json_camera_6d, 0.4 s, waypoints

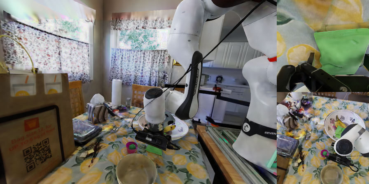R 99 294 605, 10 85 52, -89 -16 43, 87. Camera 414, 8 -98 -20
{"arm": {"position": [0.099, 0.294, 0.605], "rotation": [-0.453, 0.509, -0.732, -0.886, -0.163, 0.434], "gripper": 0.087}}

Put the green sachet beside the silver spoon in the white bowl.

{"arm": {"position": [0.097, 0.299, 0.605], "rotation": [-0.443, 0.501, -0.744, -0.891, -0.153, 0.427], "gripper": 0.088}}
